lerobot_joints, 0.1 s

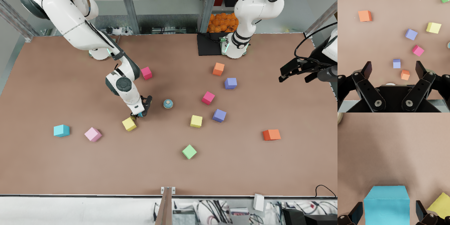R joints 18 32 16 -114 -15 144 -29, 502 -182 32, 0 0 -100, 96 -28 0, 88. L joints -3 -1 -5 -90 1 90 -5, 549 467 476, 0 1 -100, -4 -100 -1, 88. Camera 830 28 935, -33 -2 -94, 0 100 -2
{"right_j1.pos": 18.0, "right_j2.pos": 32.3, "right_j3.pos": 16.3, "right_j4.pos": -113.5, "right_j5.pos": -14.9, "right_j6.pos": 144.1, "right_j7.pos": -29.2, "right_grip.pos": 100, "left_j1.pos": -2.9, "left_j2.pos": -0.7, "left_j3.pos": -4.7, "left_j4.pos": -90.3, "left_j5.pos": 0.7, "left_j6.pos": 90.1, "left_j7.pos": -5.3, "left_grip.pos": 100}

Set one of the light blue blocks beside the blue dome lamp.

{"right_j1.pos": 17.8, "right_j2.pos": 31.5, "right_j3.pos": 16.3, "right_j4.pos": -114.5, "right_j5.pos": -14.8, "right_j6.pos": 144.3, "right_j7.pos": -29.0, "right_grip.pos": 55, "left_j1.pos": -2.9, "left_j2.pos": -0.7, "left_j3.pos": -4.7, "left_j4.pos": -90.3, "left_j5.pos": 0.7, "left_j6.pos": 90.1, "left_j7.pos": -5.1, "left_grip.pos": 100}
